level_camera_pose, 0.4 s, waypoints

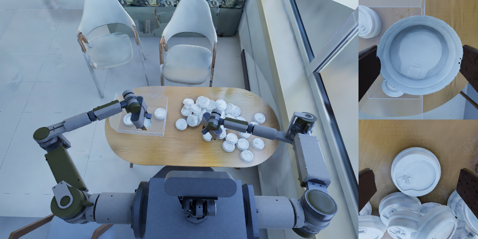R 172 1204 478, -2 100 3, -53 -4 85, 84. L -211 1068 494, 10 100 0, -10 1 -100, 79. Camera 1268, -1 90 43, 100 1 0
R543801369498600503447496585084 L447767374510600500490501400079

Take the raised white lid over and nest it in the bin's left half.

R543802370498600503447497585084 L446767374501600500490500401039
